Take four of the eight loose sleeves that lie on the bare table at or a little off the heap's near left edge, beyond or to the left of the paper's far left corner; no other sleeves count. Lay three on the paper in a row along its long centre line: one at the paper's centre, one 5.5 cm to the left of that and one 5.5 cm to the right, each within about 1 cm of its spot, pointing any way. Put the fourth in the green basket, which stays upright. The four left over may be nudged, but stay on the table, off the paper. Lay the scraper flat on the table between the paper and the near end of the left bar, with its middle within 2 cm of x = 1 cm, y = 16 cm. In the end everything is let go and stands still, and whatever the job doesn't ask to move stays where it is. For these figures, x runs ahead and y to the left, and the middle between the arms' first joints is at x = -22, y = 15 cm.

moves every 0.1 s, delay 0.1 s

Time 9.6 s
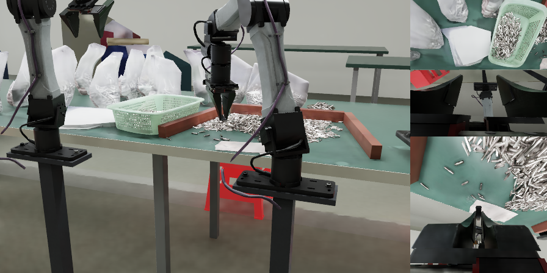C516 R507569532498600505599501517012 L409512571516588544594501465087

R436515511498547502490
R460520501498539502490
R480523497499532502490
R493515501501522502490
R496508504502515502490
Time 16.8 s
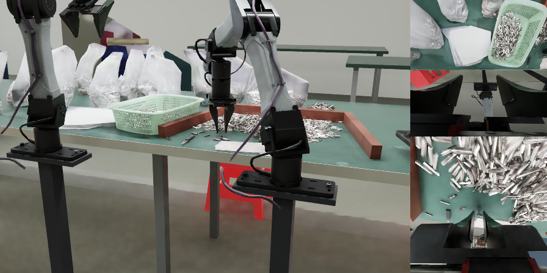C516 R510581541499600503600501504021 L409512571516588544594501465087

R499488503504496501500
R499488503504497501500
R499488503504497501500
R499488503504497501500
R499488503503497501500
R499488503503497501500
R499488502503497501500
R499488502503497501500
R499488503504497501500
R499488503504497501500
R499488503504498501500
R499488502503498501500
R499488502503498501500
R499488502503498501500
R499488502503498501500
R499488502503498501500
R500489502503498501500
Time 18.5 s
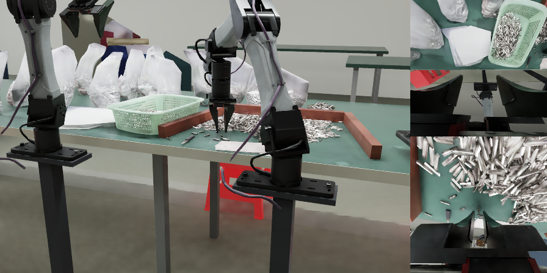C516 R510580542499600504600501505021 L409512571516588544594501465087

R500491501502498500500
R500496500
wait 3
R499501497
R498503495498499499500
R497504492
R497506490497499499500
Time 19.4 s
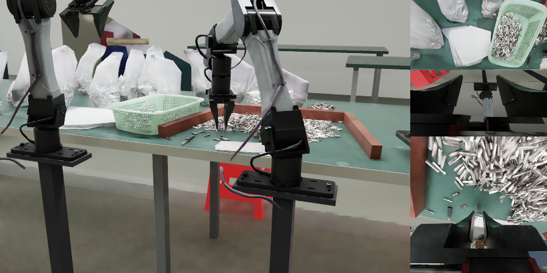C516 R510578542498600506600501507021 L409512571516588544594501465087

R497507489496500499500
R498507492497500499500
R499509493496501499500
R500512492496501499500
R500514492495501498500
R501517492494501498500
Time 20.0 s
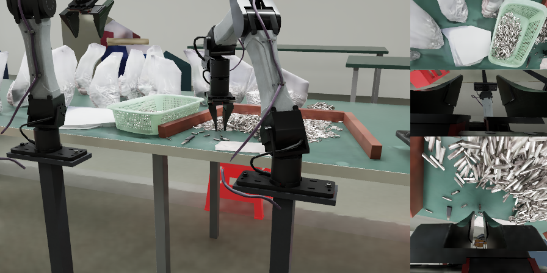C516 R509580540499600504600501508021 L409512571516588544594501465087

R500518493494501498500
R500519493494501498500
R501522492493501498500
R501525491492501497500
R501527490491501497500
R502529490491501497500
R501527490491501497500
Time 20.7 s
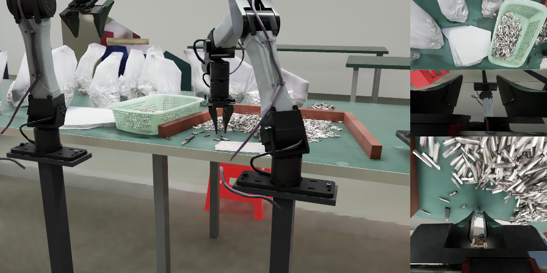C516 R509582539500600502600500508021 L409512571516588544594501465087

R501526490492501497500
R501525490492501497500
R501525490492501497500
R502527489491501497500
R502528489491501497500
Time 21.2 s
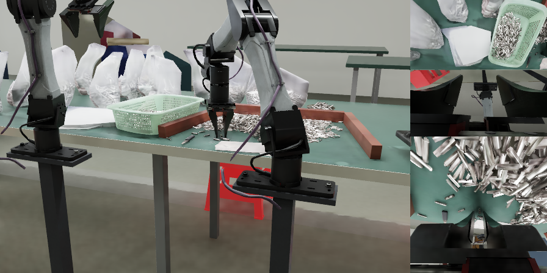C516 R509584539501600499600500508021 L409512571516588544594501465087

R500500500500500500500
hold
R500500500
hold
R500500500500500500479
R500500500500500500479
R500500500500500500491
hold
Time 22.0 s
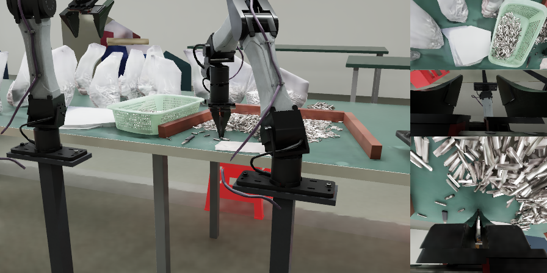C516 R509584539501600499600500508004 L409512571516588544594501465087

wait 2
R500491500
R500481500
R510466491501506500497
R520453483503511500497
R539458465504517501497
R555474449502523500497
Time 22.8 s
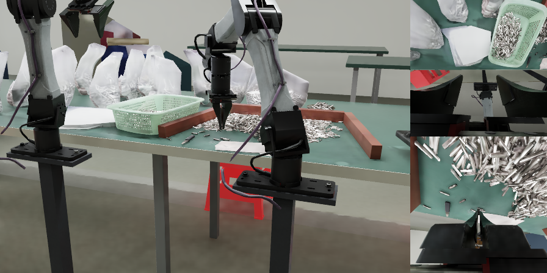C516 R511575536499600503600501505004 L409512571516588544594501465087

R565496442500526500497
R563508449503526500497
R554515460506524501497
R548517468507523501497
R532520484507518500497
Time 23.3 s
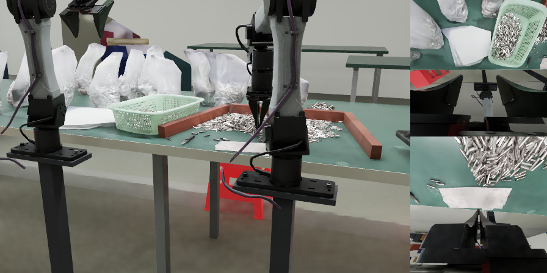C516 R536571511500600504597501475004 L409512571516588544594501465087

R519524495506513500497
R507518504505507500497
R503511507504505500497
R502505508504504500497
R501503506503504500497
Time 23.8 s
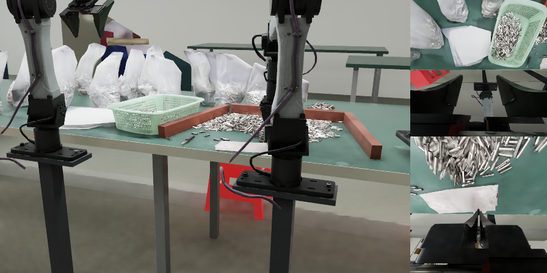C516 R543577508501600508594502465004 L409512571516588544594501465087

R501503503501504500497
R501503502501504500497
R501503502501504500497
R501503502500504500497
R501503502500504500497
R501503502500503500497
R501503502500503500497
R501503502500503500497
R501503502500503500497
R501503501500503500497
R501503502500503500497
R501503501500503500497
R501503501
R501503501
R501503501
R501503501
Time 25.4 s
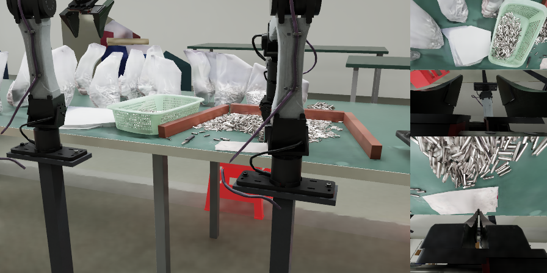C516 R543577508501600509593503463004 L409512571516588544594501465087

R501503501
R501503500
R501503499
R501503499
R501503498
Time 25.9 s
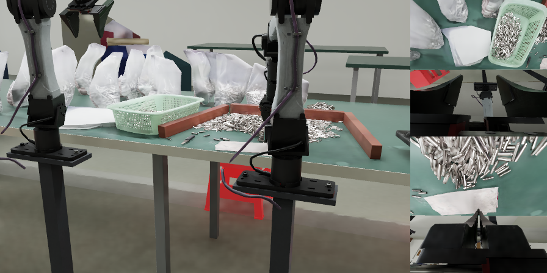C516 R543577508501600510592503462004 L409512571516588544594501465087

R503504500499501500497
R505506502500502500497
R506507504
R504507503
R502509500497501500497
R501511497495500501497
R500513495494500501497
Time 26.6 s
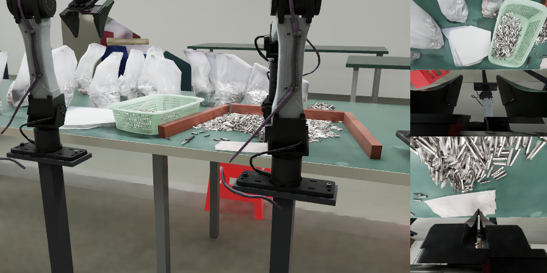C516 R544578509501599510591503460004 L409512571516588544594501465087

R500513495494500501497
R499513495494500501497
R499514494493500501497
R499514494493500501497
R499513493493500501497
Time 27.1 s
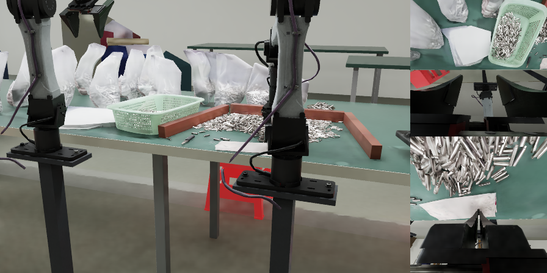C516 R545581509501600506591502459004 L409512571516588544594501465087

R499512493493500501497
R499512493493500501497
R499513492493500501497
R500500500500500500497
hold
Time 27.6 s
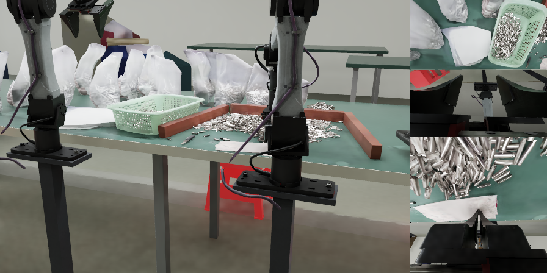C516 R544584508501600503591501459004 L409512571516588544594501465087

hold
R500499499
R500498499
R500497499
R500497499
R500497499500500500518
R500497499500500500518
R500497499500500500515
R500498499
R500497499
R500498499
R500498499
R500488499
R500479500
R490466510500503500500
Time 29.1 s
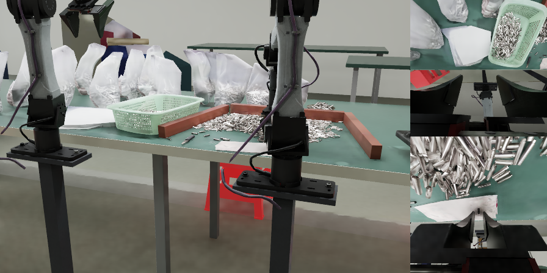C516 R544583508500600503591501459021 L409512571516588544594501465087

R481455521500507501500
R464459535500512501500
R448470539498515502500
R437488538494518503500
R434499536493521503500
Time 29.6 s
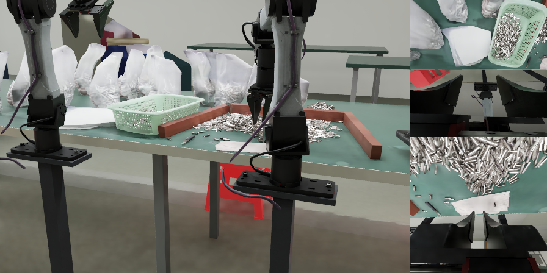C516 R534569523500600510587505451021 L409512571516588544594501465087

R433503535494523503500
R432504536495524502500
R437508530496523502500
R442514523496521502500
R462519506495517501500
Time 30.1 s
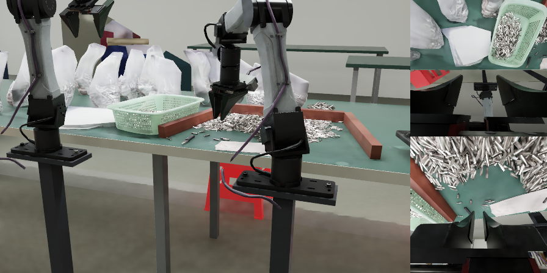C516 R507571540497600509573508433021 L409512571516588544594501465087

R478522497495514500500
R491516495496509500500
R495514496497505500500
R496510497
R496509498
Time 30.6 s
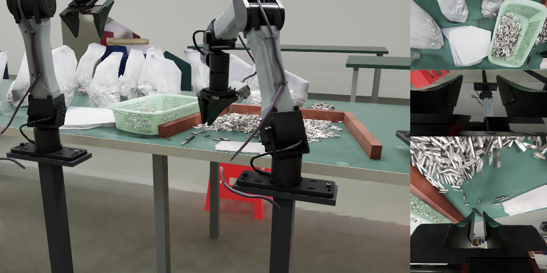C516 R501575540498600507563507423021 L409512571516588544594501465087

R496508497
R496508496
R497508496
R497508496
R497508496
R497508496
R497508496
R497508496
R497507496
R497505497
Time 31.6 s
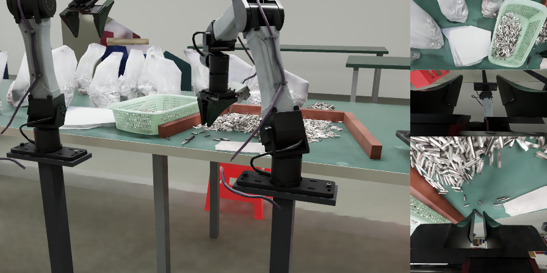C516 R500576540498600506563506422021 L409512571516588544594501465087

R498503498
R499503498
R499503498
R499503498
R499503498
R499503498
R499503498
R499502498
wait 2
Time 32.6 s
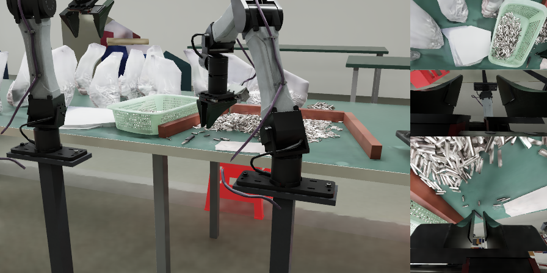C516 R500577540498600505563505423021 L409512571516588544594501465087

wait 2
R501502502
R503504504500501500500
R504506505
R505506507501502500500
R505503507
R504504505500502500500
